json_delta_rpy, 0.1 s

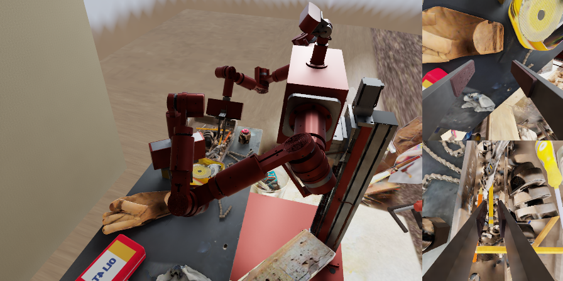R 336 -101 34, 0 57 -82, 100 1 1, 16. L 366 319 157, -1 0 -100, -82 -57 1, 59. Camera 86 934 865, 21 -75 -63, -96 -27 -1

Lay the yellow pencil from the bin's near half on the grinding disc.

{"right": {"position": {"x": -0.1, "y": -0.1, "z": -1.0}, "grip": 0.16}}
